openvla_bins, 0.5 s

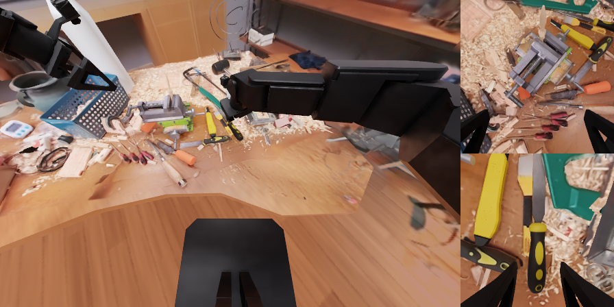R 14 -137 523, -13 27 95, 87 -43 24, 45. L -337 -197 361, 35 9 93, 75 57 -33, 99. Base. Camera 465, 0 -51 -86

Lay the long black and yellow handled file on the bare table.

127 138 152 124 129 131 116 128 128 128 128 128 128 253 128 128 128
